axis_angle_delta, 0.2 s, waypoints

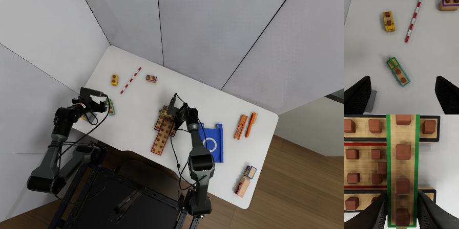R 376 -22 53, 0 28 -96, 100 5 1, 31. L 248 364 237, 52 9 -85, 16 -99 -1, 77. Camera 153 -96 1151, 20 10 -97, 42 -91 0

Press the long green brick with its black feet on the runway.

right position: -0.1 -0.1 -0.7; rotation: -0.51 0.84 -0.17 0.7; gripper: 0.0
left position: 0.0 0.0 0.0; gripper: 7.8
